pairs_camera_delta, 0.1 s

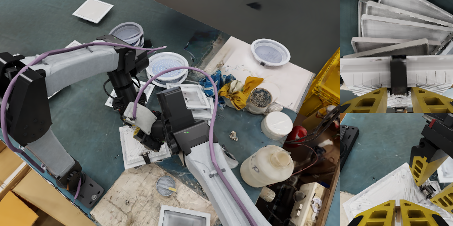R -90 54 580, -70 8 71, 35 -83 43, 4. L -103 26 644, 22 79 58, 96 -27 1, 24. Camera 689, 0 -45 -89

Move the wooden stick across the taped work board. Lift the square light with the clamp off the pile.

R: position x=-7 y=-2 z=+6 rotation rx=+0.7 ry=+0.0 rz=+0.4 grip=-4 | L: position x=+0 y=+0 z=+0 grip=-24
